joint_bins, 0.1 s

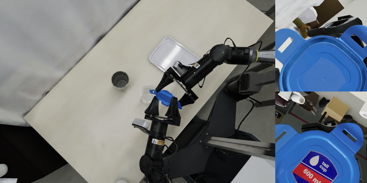R joints 32 79 -58 78 47 50, 226 32 334, 12 94 -32, -85 -7 -53, 99. L joints -25 61 -26 52 -46 -98, 228 52 341, 50 -87 1, -50 -28 82, 87. Camera 240 174 965, 13 -13 -98, -73 -69 -1

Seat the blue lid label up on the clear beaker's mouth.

128 128 128 128 127 128 255 128 128 128 128 128 128 209
